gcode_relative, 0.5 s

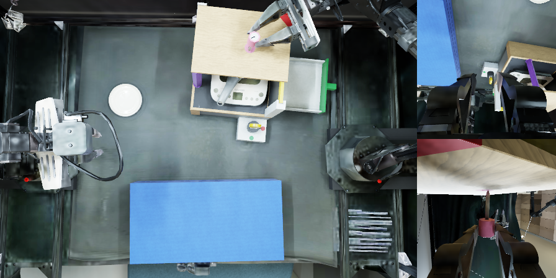R 262 -111 274, -40 89 -23, -91 -41 0, 24. L 28 216 295, 6 -50 -87, 99 12 0, 25. Camera -4 5 848, 8 -2 -100, 0 -100 2

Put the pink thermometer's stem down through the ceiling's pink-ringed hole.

T1 G91 G1 X1.7 Y-0.8 Z-0.5 A0.0 B0.0 C0.0 S0.0
T2 G91 G1 X0.0 Y0.0 Z0.0 A0.0 B0.0 C0.0 S26.2
